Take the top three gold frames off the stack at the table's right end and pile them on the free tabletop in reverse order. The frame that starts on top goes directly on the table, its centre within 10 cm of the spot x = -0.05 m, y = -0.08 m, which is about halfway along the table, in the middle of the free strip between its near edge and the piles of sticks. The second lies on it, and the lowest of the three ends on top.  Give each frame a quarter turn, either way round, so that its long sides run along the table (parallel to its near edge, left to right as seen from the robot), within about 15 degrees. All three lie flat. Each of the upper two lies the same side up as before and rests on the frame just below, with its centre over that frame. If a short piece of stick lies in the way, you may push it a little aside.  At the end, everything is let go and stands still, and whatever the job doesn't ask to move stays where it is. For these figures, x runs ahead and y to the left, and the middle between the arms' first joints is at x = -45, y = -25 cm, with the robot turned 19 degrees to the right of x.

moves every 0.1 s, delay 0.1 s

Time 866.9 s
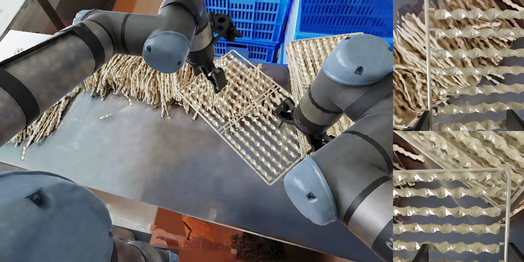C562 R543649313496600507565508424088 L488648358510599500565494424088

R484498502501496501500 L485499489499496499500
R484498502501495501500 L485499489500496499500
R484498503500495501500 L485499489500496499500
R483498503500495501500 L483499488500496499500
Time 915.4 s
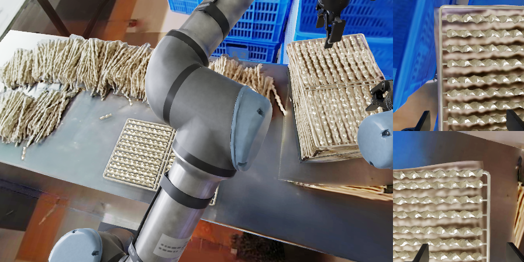C562 R591650320502600510504509401087 L576648394510599496504495400088

R502523502 L502523501
R502519502 L501519501
R501517502 L501517500
R501516502 L500516499
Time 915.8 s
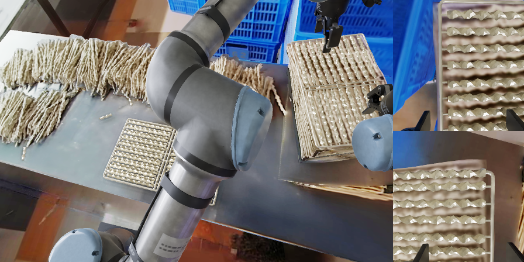C562 R592654320502600510504509401087 L576652395510599496504495400088

R500514503 L500514497
R500512504 L500512496
R500508505 L500508493
R500505507 L500503492
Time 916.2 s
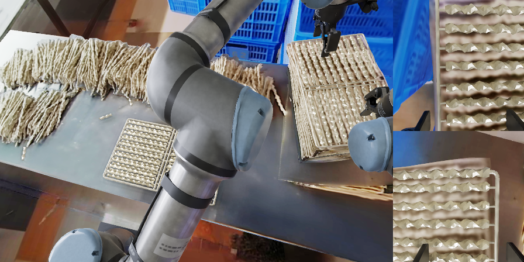C562 R592657321502600510504509401087 L577656394509599495504495400088

R499503508 L501500490500501500500
R499500509501499500500 L502500490
R498499509 L502500490
R499498506 L502500492
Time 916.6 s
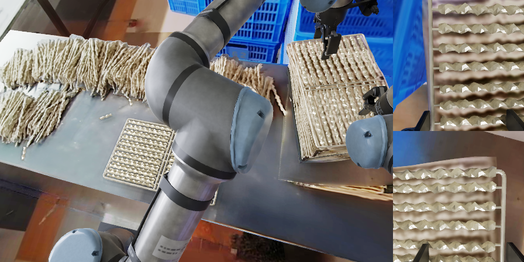C562 R592658323502600510504510401087 L577657392509599495504495400088

R499498504 L501499494
R499495503 L501496495
R499492503 L501493495
R499486503 L501487495
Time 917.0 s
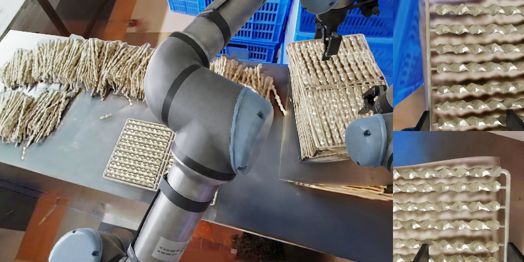C562 R592658323502600509505509401087 L577657392509599496504495400088

R499481504 L501482496
R499482504 L501482496
R499485504 L501485496
R499490504 L501490496
